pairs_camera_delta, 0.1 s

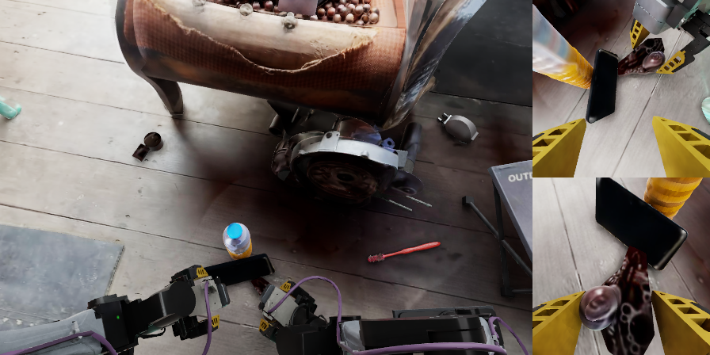R 20 305 762, -57 -6 82, 54 -78 32, 75. L -125 259 697, 52 10 85, 33 89 -30, 80. Camera 867, 2 -36 -93

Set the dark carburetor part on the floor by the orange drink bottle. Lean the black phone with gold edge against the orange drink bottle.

R: position x=+0 y=+0 z=+0 grip=-4 | L: position x=+4 y=+5 z=-3 rotation rx=-1.3 ry=+1.2 rz=+1.1 grip=-1
